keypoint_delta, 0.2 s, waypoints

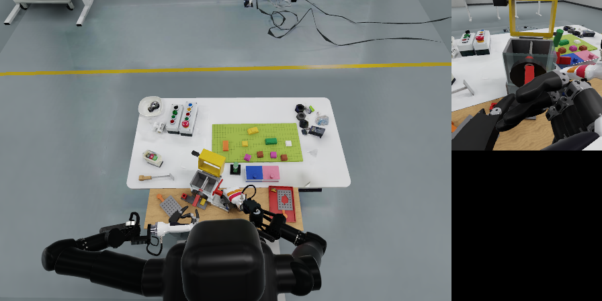R -11 1176 304, -69 69 -21, -38 -10 92, 28, tips -71 112 181, -80 169 200, -69 120 145, -87 120 134, -108 124 126. L -144 1013 228, 32 42 85, 94 -1 -35, 33, tips -1 139 171, 4 196 183, 17 143 132, 32 153 122, 53 161 116. Camera 1193, 0 89 45, 100 0 0

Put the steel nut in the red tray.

R499500499492498520509502481t500502500i500496500 L500500500504500498496500502t500501500i500499500r500500500
